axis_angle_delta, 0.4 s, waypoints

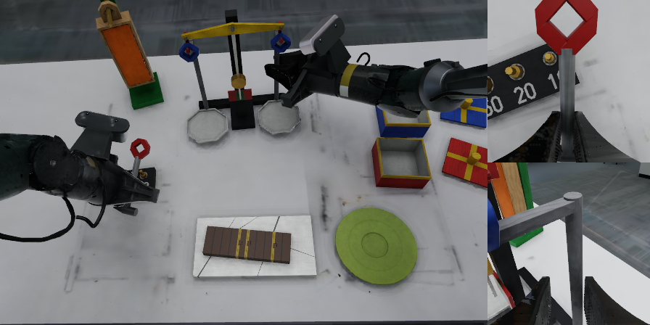R 495 -44 119, 58 77 -25, 79 -61 -5, 24. L 282 217 74, 32 -10 -94, -29 -96 0, 10. Camera 17 -2 569, 52 5 -85, -2 -100 -7

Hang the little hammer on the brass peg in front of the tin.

right position: -2.6 -3.0 -0.4; rotation: -0.90 0.08 0.42 1.6; gripper: 6.5
left position: 5.5 0.6 3.0; rotation: -0.23 -0.93 0.29 21.0; gripper: 0.0
